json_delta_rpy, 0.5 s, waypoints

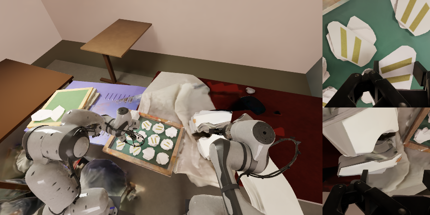R 348 -364 401, 49 2 -87, 2 100 3, 89. L 475 199 58, 0 2 -100, 70 72 1, 59. Camera -48 -64 1094, 62 3 -78, 3 -100 -1

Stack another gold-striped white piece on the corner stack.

{"left": {"position": {"x": -33.3, "y": 71.4, "z": -11.1}, "rotation": {"roll": -1.2, "pitch": 0.0, "yaw": -5.2}, "grip": 0.31}}
